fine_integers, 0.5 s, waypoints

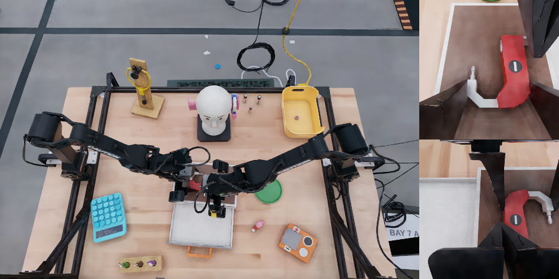R -77 11 75, 5 62 -78, 100 -8 -1, 0. L -34 51 59, -5 -64 -77, -100 7 1, 64. Camera -308 -17 1031, 40 2 -91, 1 -100 -1
-7667,1110,7488,-19191,-17621,-6595,0,-3423,5085,5886,17447,-18674,6283,6440

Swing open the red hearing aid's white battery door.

-8866,-1559,5863,-19191,-17619,-6591,0,-3396,5090,5856,17452,-18677,6283,2384
